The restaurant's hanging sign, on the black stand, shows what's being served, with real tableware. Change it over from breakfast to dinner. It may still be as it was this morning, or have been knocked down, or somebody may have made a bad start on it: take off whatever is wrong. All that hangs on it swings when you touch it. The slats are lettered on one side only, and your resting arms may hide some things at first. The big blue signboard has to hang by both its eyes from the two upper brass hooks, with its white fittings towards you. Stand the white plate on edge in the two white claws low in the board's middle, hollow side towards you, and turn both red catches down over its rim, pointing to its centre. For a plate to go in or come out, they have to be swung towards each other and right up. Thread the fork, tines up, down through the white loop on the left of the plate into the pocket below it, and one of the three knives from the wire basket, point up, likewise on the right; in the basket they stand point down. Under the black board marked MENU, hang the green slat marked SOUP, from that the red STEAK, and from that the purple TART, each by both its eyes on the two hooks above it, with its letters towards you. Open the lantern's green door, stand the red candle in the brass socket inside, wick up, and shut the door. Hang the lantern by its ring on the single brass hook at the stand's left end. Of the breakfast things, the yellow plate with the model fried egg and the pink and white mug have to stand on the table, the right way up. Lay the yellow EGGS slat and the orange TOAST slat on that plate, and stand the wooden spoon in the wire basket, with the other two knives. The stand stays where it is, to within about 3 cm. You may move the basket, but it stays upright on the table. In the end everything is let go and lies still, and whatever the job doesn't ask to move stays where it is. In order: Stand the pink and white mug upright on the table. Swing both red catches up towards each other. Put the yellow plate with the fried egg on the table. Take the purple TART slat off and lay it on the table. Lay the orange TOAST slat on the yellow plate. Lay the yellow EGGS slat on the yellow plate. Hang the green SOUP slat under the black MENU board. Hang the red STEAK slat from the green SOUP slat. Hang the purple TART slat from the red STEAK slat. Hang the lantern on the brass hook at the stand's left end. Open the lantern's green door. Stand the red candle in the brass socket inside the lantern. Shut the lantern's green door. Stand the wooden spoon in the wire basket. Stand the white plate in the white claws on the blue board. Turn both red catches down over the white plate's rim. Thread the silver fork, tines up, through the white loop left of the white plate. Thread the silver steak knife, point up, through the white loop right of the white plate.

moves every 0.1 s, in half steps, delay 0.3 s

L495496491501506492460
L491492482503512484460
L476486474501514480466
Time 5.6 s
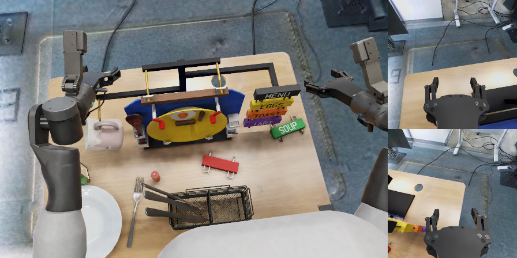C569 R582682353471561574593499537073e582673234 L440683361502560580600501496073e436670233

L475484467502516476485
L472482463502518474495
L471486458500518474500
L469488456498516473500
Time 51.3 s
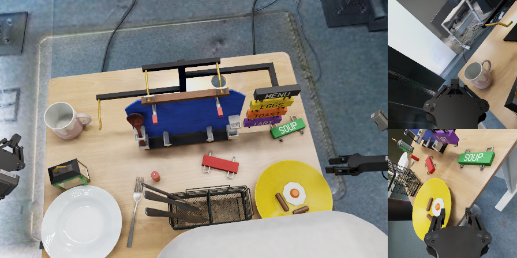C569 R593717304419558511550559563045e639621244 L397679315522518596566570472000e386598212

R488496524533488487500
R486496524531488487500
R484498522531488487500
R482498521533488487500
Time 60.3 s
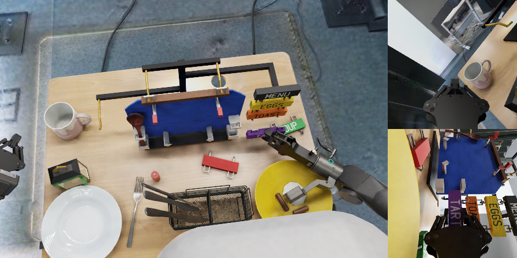C569 R549709324417500555499400499030e625648240 L397679315522518596566570472000e386598212

hold
hold
R504496501492496499490
R506492501483494495490
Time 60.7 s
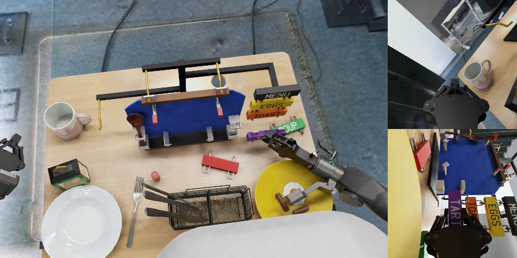C569 R549709323417500555499400499030e627646239 L397679315522518596566570472000e386598212

R508490501475492492490
R507488497471492491490
R505490493469492489490
R504492490467492490490
R504496490467494490490
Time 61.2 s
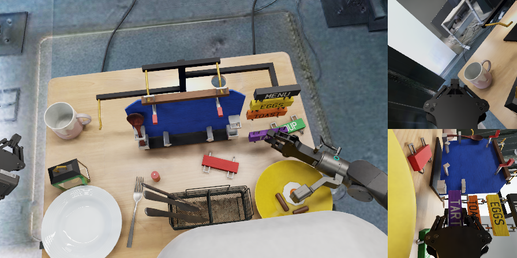C569 R551708323415511551495401514030e630642240 L397679315522518596566570472000e386598212

R503498492467494490490
R500498490465496490490
R499500492465498490490
R496504489465496492490
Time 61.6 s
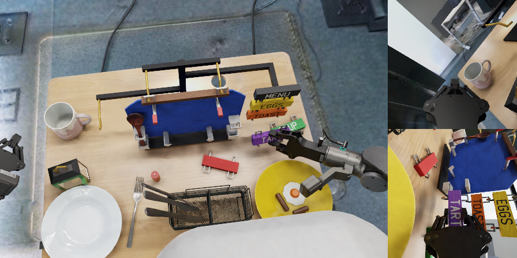C569 R553708321414532541486410541030e635633242 L397679315522518596566570472000e386598212

R495506491465498492490
R495504491467498492490
R495504491467498492490
R495504493465500494490
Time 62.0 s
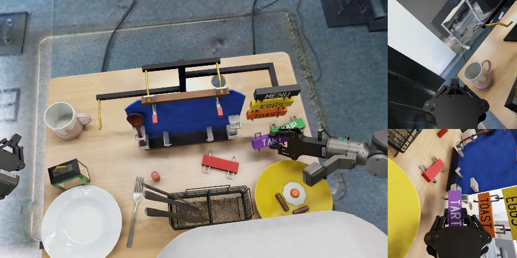C569 R553709319417546531481423561030e636629244 L397679315522518596566570472000e386598212

R493502493465500494490
R495504493465498494490
R497502495465498494490
R494504497466500494490
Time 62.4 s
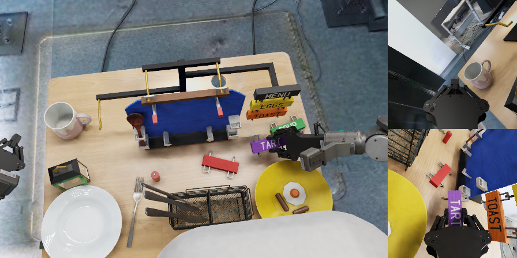C569 R552710317420558515476447581030e635629248 L397679315522518596566570472000e386598212

R494506497466498494490
R489516496465498494490
R485522504466498494490e461544536
R479534504471496493490e454546541
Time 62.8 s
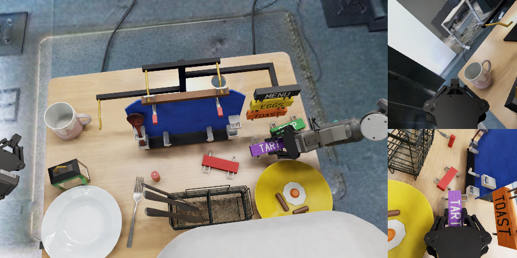C569 R551711315422563497473471592030e631634253 L397679315522518596566570472000e386598212

R478536510475498494490
R485526506485498495490
R491524505492500497490
R495526503
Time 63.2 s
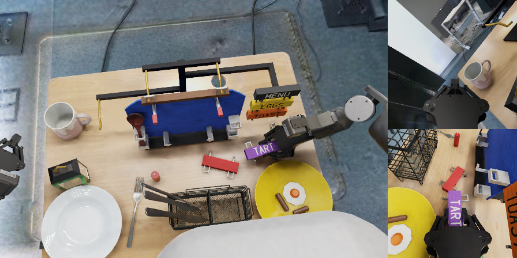C569 R548716315425564483471492595030e625640259 L397679315522518596566570472000e386598212

R494526499494498497490e486500522
R496522499e490494525
R498518502
R500516500
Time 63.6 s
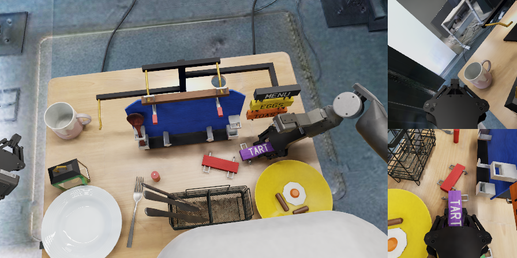C569 R545721315427565479471498596030e620644264 L397679315522518596566570472000e386598212

R500514500
R500514500
R500514500
R500512500e498492514
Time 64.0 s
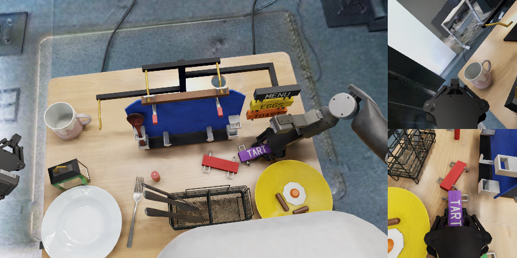C569 R545725315427565477470500595030e619643266 L397679315522518596566570472000e386598212

R500508500e500490512
R504504499
R504502501
hold
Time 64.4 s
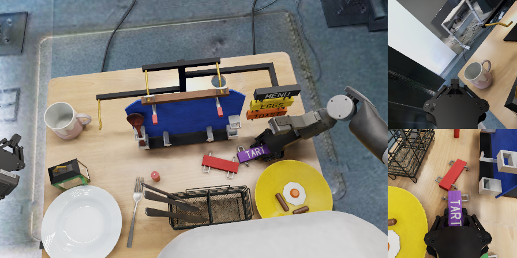C569 R545727315427565477470500595030e618643267 L397679315522518596566570472000e386598212

R502502500500500500514
R502502500500500500513
R500500500500500500511
hold
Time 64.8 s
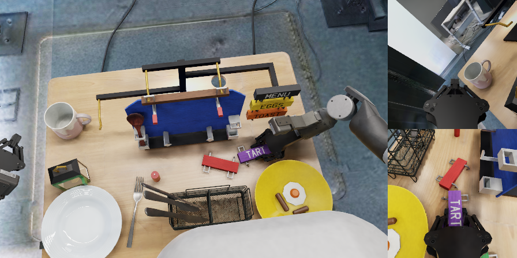C569 R545727315427565477470500595030e618643268 L397679315522518596566570472000e386598212

hold
hold
hold
hold
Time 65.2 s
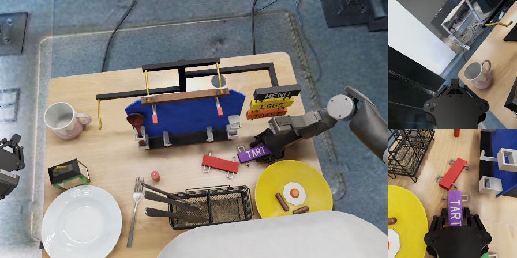C569 R545727315427565477470500595042e618643268 L397679315522518596566570472000e386598212

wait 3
R515488505
R531474509
R544466516506504501500
R550462519512510502500
R550468515520514499500
R545472512529516499500
R526478500533514500500
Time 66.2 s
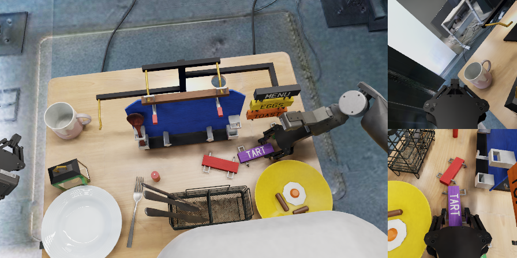C569 R552722318426565481473497596042e623639266 L397679315522518596566570472000e386598212

R513484496535510498500
R500488490535506498500
R495488491535506498500
R492488490535506498500
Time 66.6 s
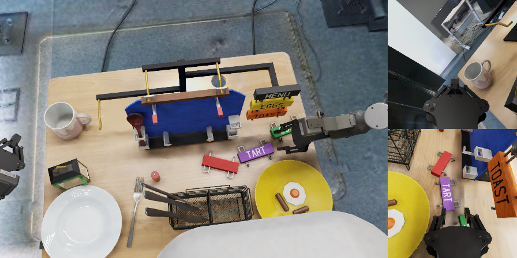C569 R560716322426567505484476596042e632630256 L397679315522518596566570472000e386598212

R492488490535508498500
R490488490535506500500
R488490488533504500500
R490490490535506500500
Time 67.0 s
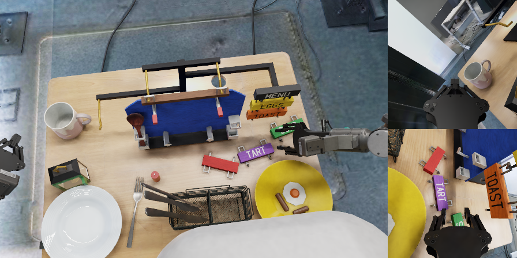C569 R559713322428564528490450586042e637622249 L397679315522518596566570472000e386598212

R492488490535506500500
R492488488533506500500
R491486492535506500500
R492484497534506502500
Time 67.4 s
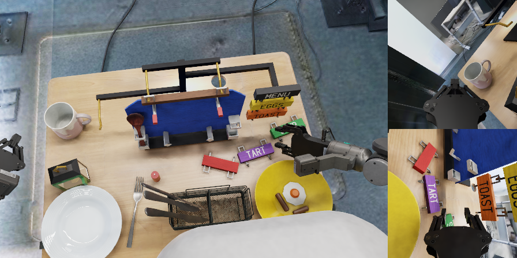C569 R557709322431552551494426567042e639619245 L397679315522518596566570472000e386598212

R492484499534506502500
R492482501535506500500
R493484503535506500500
R497482506534506502500
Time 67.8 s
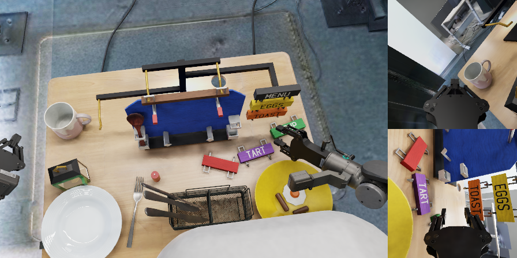C569 R556704323434535567497410544042e639621243 L397679315522518596566570472000e386598212

R497484506534508502500
R497486506529508499500
R497490504522506500500
R500490502518504499500
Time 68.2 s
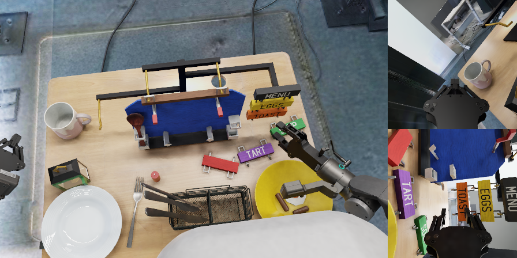C569 R556700325437517576499402522042e638625242 L397679315522518596566570472000e386598212

R498496500514502498500
R498500500506500499500
R500504500
hold
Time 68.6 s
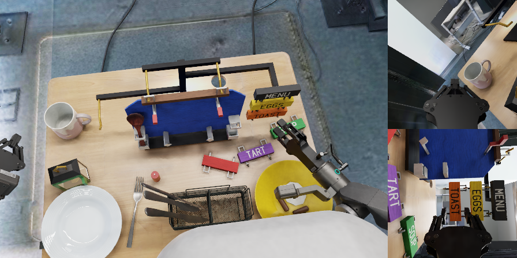C569 R555696326440504580499400505042e636631242 L397679315522518596566570472000e386598212

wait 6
R490502512
R482502523
R484496520
R487496518
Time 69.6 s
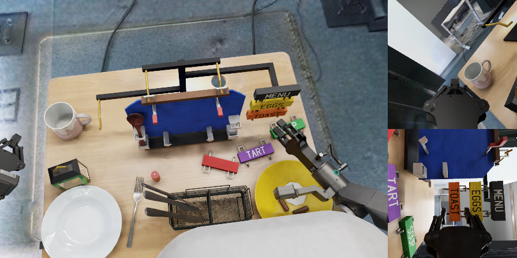C569 R555697327440504580498400504042e635632242 L397679315522518596566570472000e386598212

R484500520
R484498520
R491498515
R492498513
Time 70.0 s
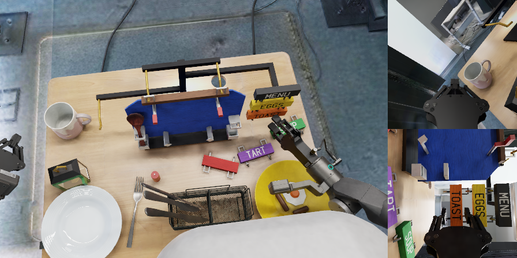C569 R552698330440504580499400504042e634634243 L397679315522518596566570472000e386598212

R492498513
R490496512
R492496513
R492498513
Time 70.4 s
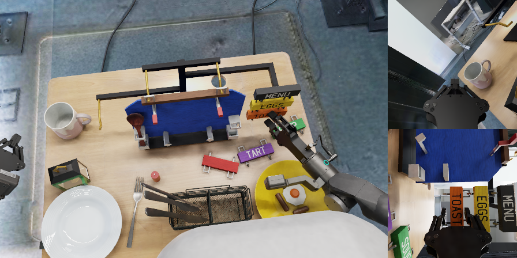C569 R550698333440504580499400504042e632636244 L397679315522518596566570472000e386598212

R494498509
R495498503502502500460
R498498502502502500460
R498502500498500500471
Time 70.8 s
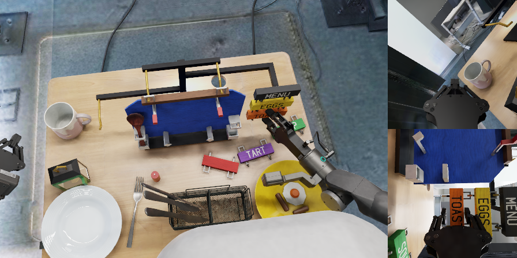C569 R549698335440504580499400504042e632638245 L397679315522518596566570472000e386598212

R500502500498500500471
R500502500498500500471
hold
hold
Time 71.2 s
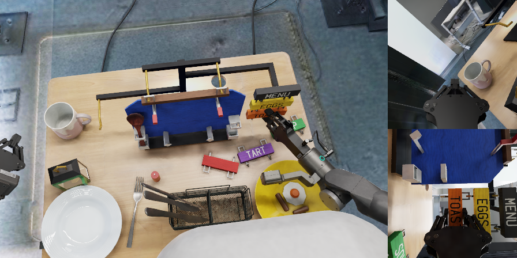C569 R548697335441503580499400503030e632638245 L397679315522518596566570472000e386598212

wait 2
R500494498
R500488498
R500486498
R500488500
R500492498
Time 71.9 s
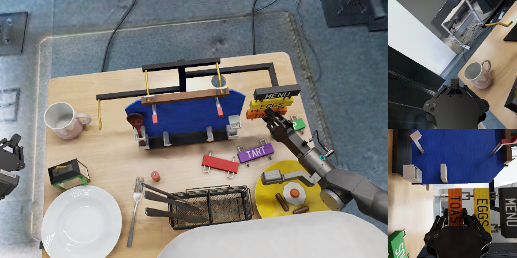C569 R548697335441504580498400504030e632637245 L397679315522518596566570472000e386598212

R500494498
R501494492
R502494488
R501494482
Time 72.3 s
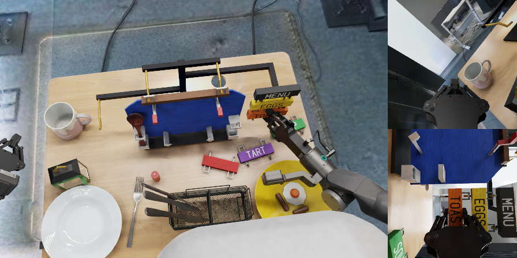C569 R549696335440504580498400504030e633636244 L397679315522518596566570472000e386598212

R500496476
R501496472
R500496474
R499496480
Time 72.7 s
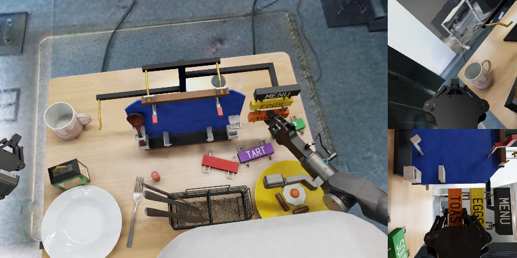C569 R549695332441504580498400504030e633635244 L397679315522518596566570472000e386598212

R498496486
R500496488
R500496488
R500496486
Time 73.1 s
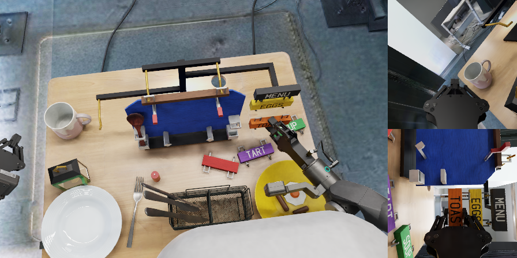C569 R550696328441505580498400504030e634633242 L397679315522518596566570472000e386598212

R498494486
R498496487
R497496491
R499496496
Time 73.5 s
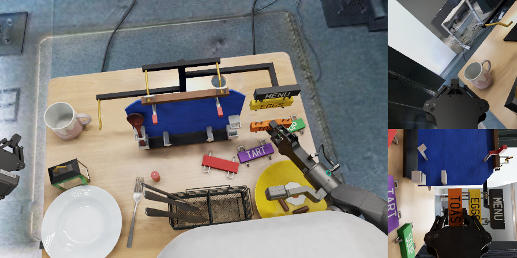C569 R550696325441504581498400504030e635633242 L397679315522518596566570472000e386598212

R498494500
R498494500
R498494500
R498494500
